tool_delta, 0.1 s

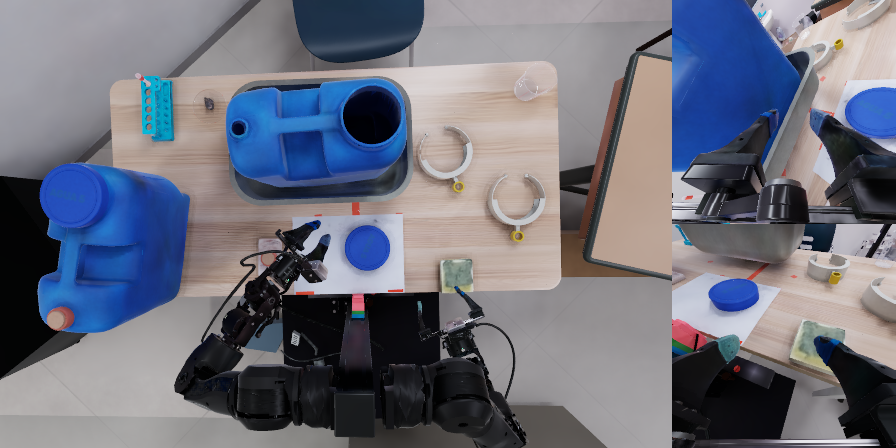R 208 1150 -212, -36 35 87, 92 -1 38, 93. L -74 1006 -38, 64 32 70, 43 61 -67, 39. Camera 1214, -4 100 -3, 100 4 0

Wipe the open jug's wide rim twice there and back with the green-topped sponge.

R492515481487500504501 L516470498506497511499
